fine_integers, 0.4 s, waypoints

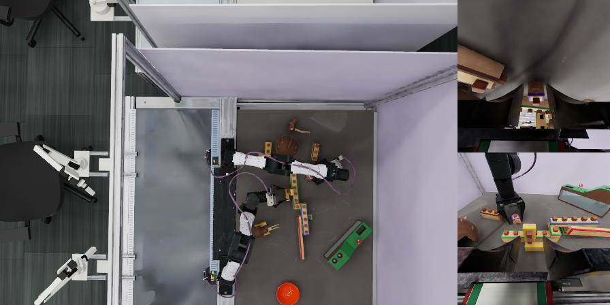R 292 126 89, 99 11 -1, 11 -99 0, 52. L 439 222 13, -2 -1 -100, 50 -87 0, 49. Camera 56 289 2009, -3 2 -100, 100 1 -3
29236,12563,8888,-21717,-1204,-21566,5153,43888,22174,1264,30321,8081,-297,4941

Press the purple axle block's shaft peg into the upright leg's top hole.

29235,12569,8906,-21708,-1192,-21563,5206,43884,22253,1470,30347,8115,-192,980
